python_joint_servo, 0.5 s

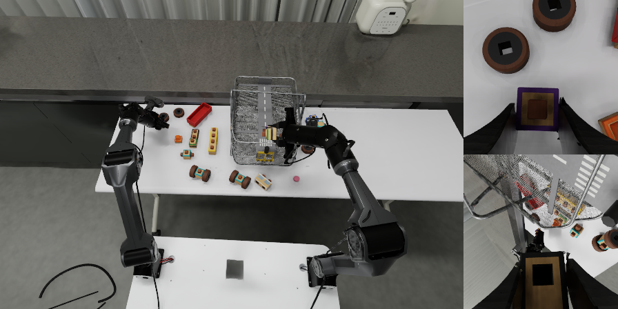R joints 13 84 -74 44 46 63, 372 -105 280, 53 62 -57, -70 -6 -71, 31. L joints 13 135 -111 -22 50 43, 555 357 63, 45 -17 -88, -33 -94 1, 31. Camera -130 -2 938, 52 3 -85, 5 -100 -1
right.servo_j([0.222, 1.464, -1.286, 0.772, 0.795, 1.099])
right.gripper.move(0.031)
left.servo_j([0.231, 2.351, -1.940, -0.378, 0.865, 0.753])
left.gripper.move(0.031)

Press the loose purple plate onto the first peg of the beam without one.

right.gripper.move(0.018)
left.servo_j([0.039, 2.176, -1.727, -0.163, 0.718, 0.272])
left.gripper.move(0.018)
